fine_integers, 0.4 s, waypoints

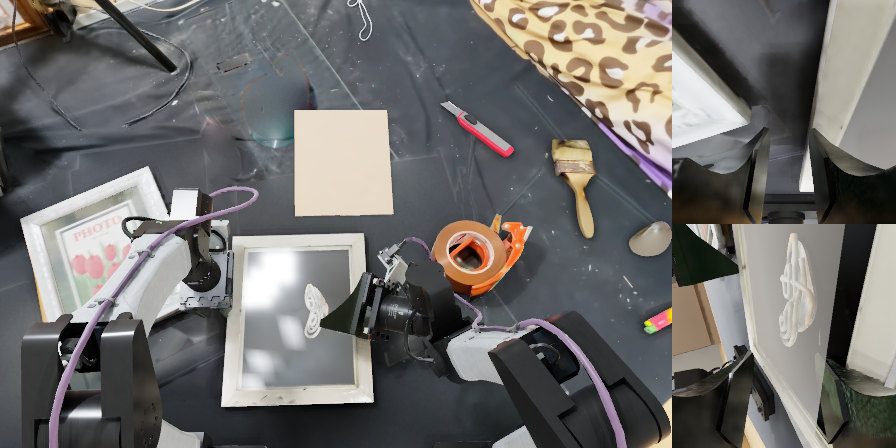R 223 19 42, 29 84 -45, 0 -47 -88, 51. L 254 233 27, 1 -1 -100, 2 -100 1, 32. Camera 64 22 827, 40 -1 -91, -2 -100 0
22335,1941,4178,-20445,1820,-3027,5113,25441,23281,2716,31338,260,166,3177

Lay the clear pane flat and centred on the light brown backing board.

22768,2312,7119,-20463,2069,-3143,4506,24865,23709,1384,31431,123,-248,3038
